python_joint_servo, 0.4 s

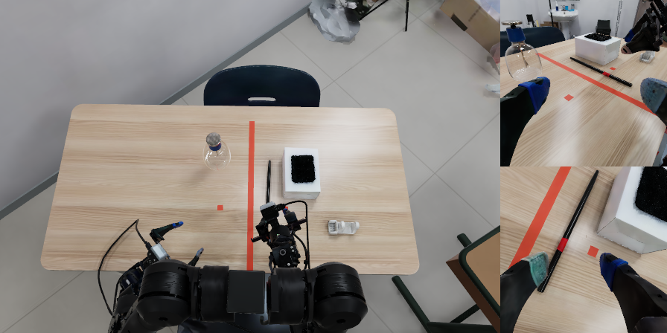R joints -26 -1 -16 105 -24 1 -33, 242 -73 110, 72 8 -68, 33 -91 25, 51. L joints 21 -30 4 53 24 -36 -83, 164 173 138, 65 -76 6, -76 -65 2, 93. Camera -30 11 1179, 37 -1 -93, 2 -100 1
right.servo_j([-0.454, -0.018, -0.278, 1.832, -0.416, 0.015, -0.579])
right.gripper.move(0.051)
left.servo_j([0.360, -0.516, 0.062, 0.929, 0.427, -0.625, -1.449])
left.gripper.move(0.093)

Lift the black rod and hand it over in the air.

right.servo_j([-0.291, -0.048, -0.290, 1.689, -0.239, -0.090, -0.733])
right.gripper.move(0.050)
